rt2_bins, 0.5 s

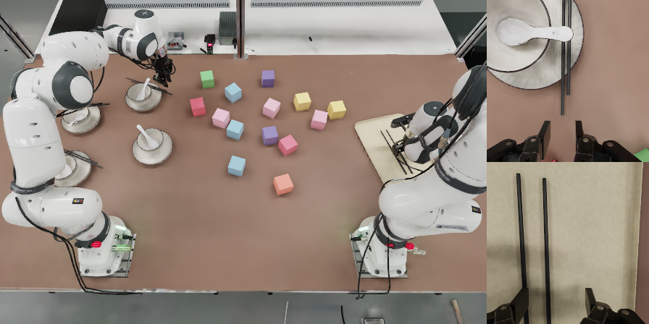R 369 -733 25, 6 -22 -97, 24 -94 23, 66. L 696 354 111, 0 0 -100, 93 -36 0, 29. Camera -242 -7 1119, 45 0 -89, 0 -100 0

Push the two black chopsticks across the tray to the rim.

0 133 108 128 128 128 128 59 128 128 128 128 128 128 167
